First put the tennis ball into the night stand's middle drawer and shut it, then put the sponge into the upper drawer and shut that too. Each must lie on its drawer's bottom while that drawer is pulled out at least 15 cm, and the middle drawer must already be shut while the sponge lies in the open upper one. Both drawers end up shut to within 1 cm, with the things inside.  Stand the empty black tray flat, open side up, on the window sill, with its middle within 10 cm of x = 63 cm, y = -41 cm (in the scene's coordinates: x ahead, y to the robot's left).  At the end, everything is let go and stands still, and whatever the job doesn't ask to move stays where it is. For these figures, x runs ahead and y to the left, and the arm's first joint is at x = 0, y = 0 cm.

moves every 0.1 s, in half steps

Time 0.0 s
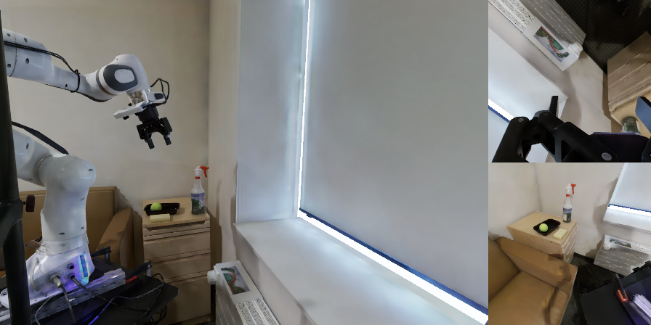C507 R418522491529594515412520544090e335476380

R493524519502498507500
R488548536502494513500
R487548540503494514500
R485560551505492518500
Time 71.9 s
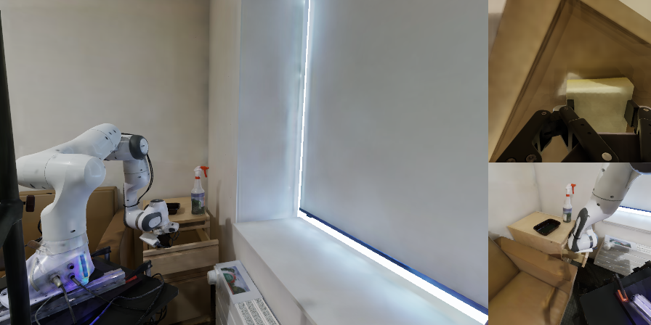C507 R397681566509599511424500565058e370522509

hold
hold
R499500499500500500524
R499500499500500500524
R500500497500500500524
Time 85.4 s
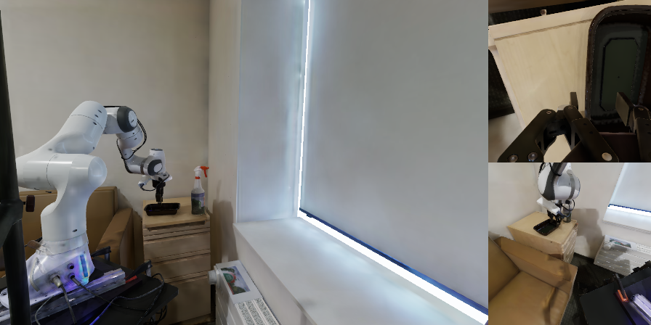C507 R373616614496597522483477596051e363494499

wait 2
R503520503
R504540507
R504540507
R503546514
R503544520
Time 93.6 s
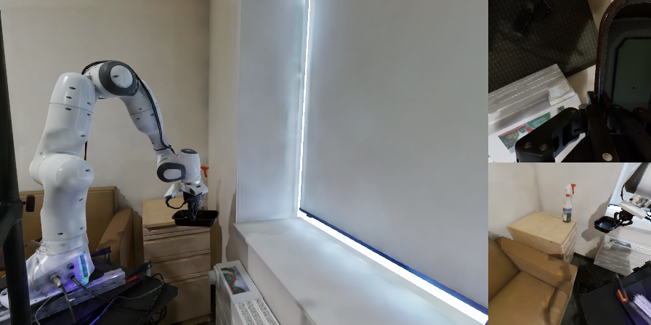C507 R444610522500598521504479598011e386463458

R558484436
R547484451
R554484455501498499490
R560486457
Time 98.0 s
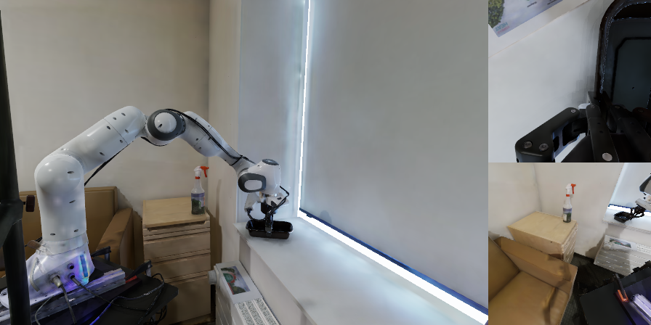C507 R531619513503597522516478596011e427502468

R507502493
R504502496
hold
hold
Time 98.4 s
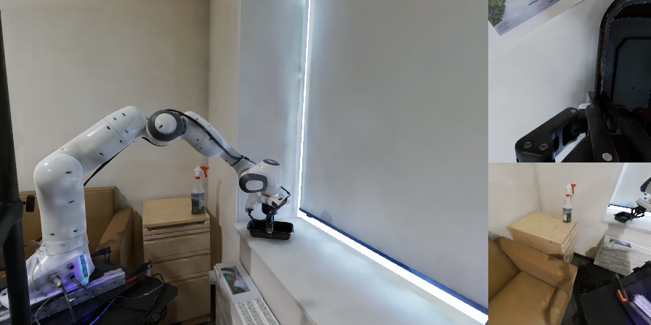C507 R532619512503598522517478596011e428502466

hold
hold
R499502501500500500535
R500502500500500500535
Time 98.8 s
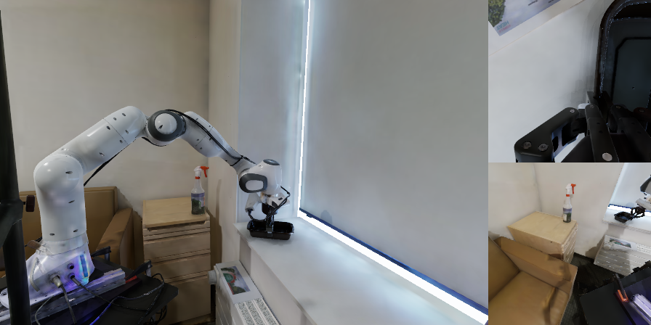C507 R532619512503598522517478596017e428502466

R500502500500500500533
R500500500500500500523
R501498501501500499514
hold
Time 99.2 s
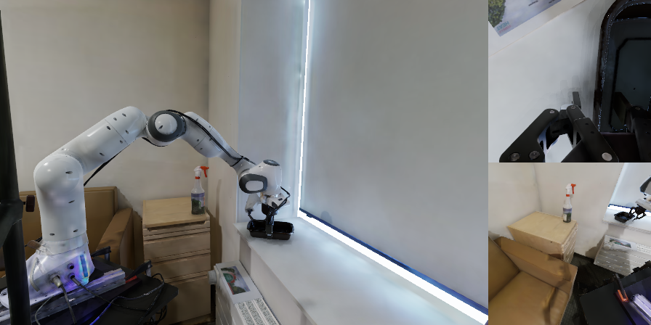C507 R531619512503598522517478596046e428502466

hold
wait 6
R498466493
R497434486
R494392475500500500540
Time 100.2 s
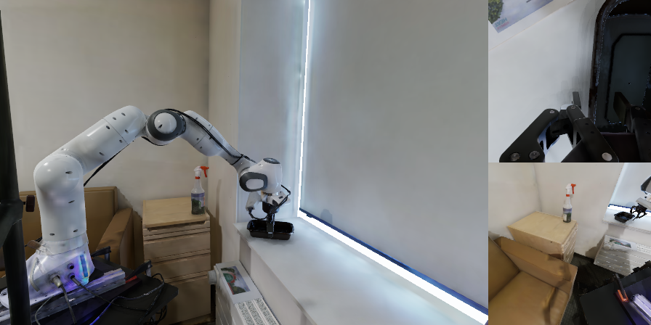C507 R533615513505597523517477596048e427501466

R485360464499500501540
R475388463497500506540
R467430468496500507531
R464474474496500507521
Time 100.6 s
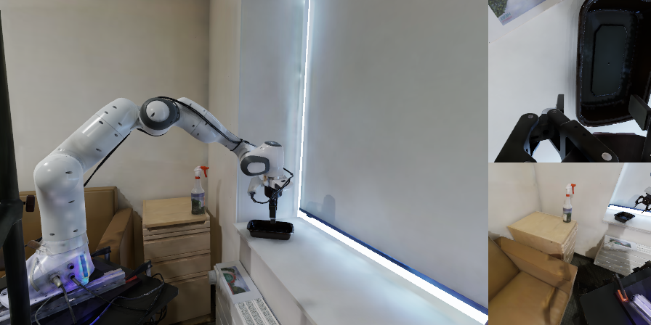C507 R535599510507597525516475595082e424493463

R467502480493500507512
R470510482493500507500
R474506484493500504500
R480500489496500504500
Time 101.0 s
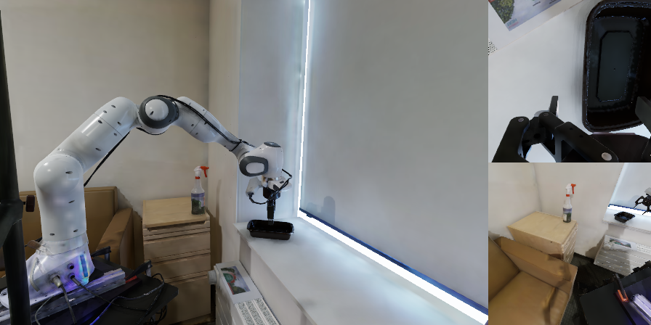C507 R532601509505597523517477596089e423491463

R486494492
R493490496
R497492497
hold
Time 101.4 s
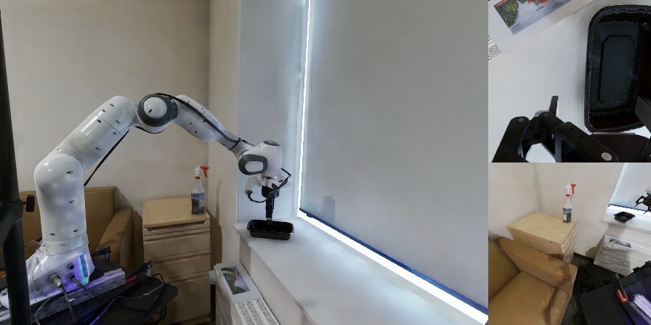C507 R531599508504597522517478596089e422490463

hold
R501504501
R501504501
R501504501
R504502501
R504502501
R504502501
R504502501
R504502501
R504502501
R504502501
R504502501
R504502501
R504502501
R504502501
R504502501
R504502501
R504502501
R504500501
R504500501
R504500501
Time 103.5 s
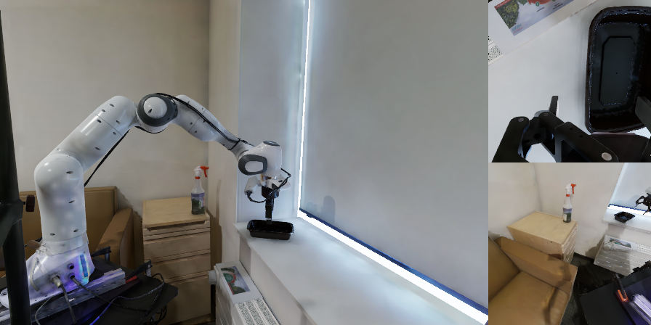C507 R530600508503597522517478596089e422490463

hold
hold
hold
hold
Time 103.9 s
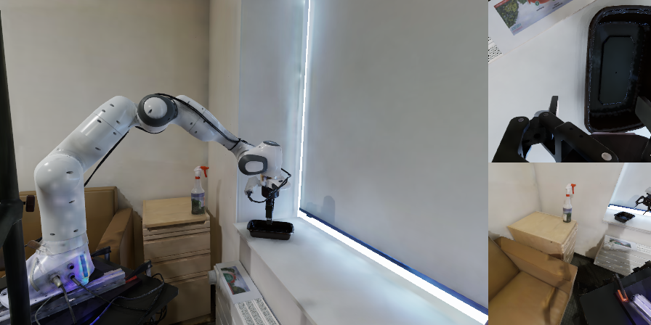C507 R531600508504597522517478596089e422490463

done
